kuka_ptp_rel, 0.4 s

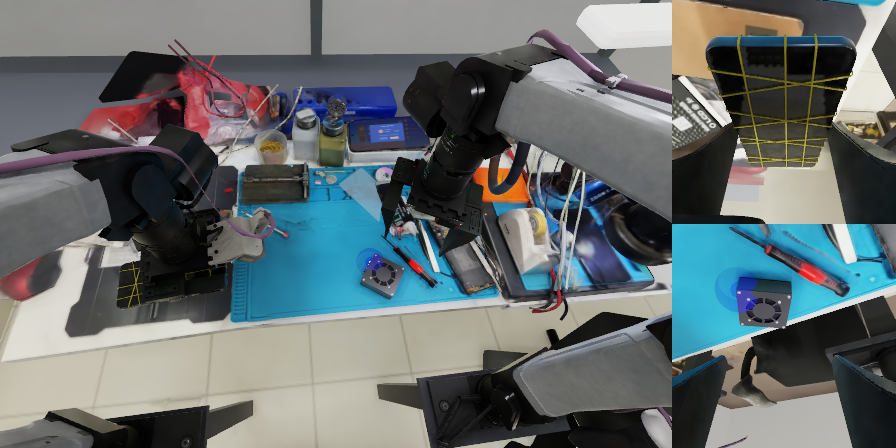R joints 18 96 80 -76 -2 44, 242 -171 125, -6 3 -100, -45 -89 1, 87. L joints -24 89 62 -64 0 59, 231 208 80, -1 0 -100, -99 -12 1, 74. Camera 56 4 543, 46 -11 -88, -11 -99 6

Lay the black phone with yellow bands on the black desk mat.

R: PTP_REL {A1 0.60, A2 3.50, A3 -5.58, A4 6.89, A5 -1.95, A6 3.64}
L: PTP_REL {A1 10.87, A2 -3.71, A3 -8.20, A4 4.48, A5 0.03, A6 14.31}
L: GRIP(32.9)
